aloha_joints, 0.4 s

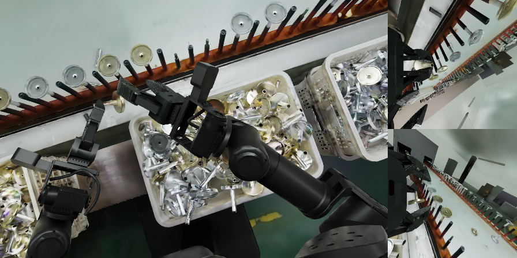R joints 10 -31 25 -131 -84 10 -30, 430 -24 268, 79 51 -34, 3 -59 -81, 82. L joints 24 30 -18 -128 76 5 22, 415 90 202, 85 -38 -36, 7 -60 80, 14. Camera 200 -118 827, 11 -3 -99, -31 -95 -1
[0.412, 0.515, -0.320, -2.226, 1.328, 0.082, 0.381, 0.15, 0.176, -0.540, 0.439, -2.288, -1.459, 0.175, -0.527, 0.86]

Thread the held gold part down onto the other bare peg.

[0.498, 0.403, -0.297, -2.313, 1.482, -0.010, 0.371, 0.00, 0.265, -0.491, 0.405, -2.336, -1.632, 0.120, -0.509, 0.87]
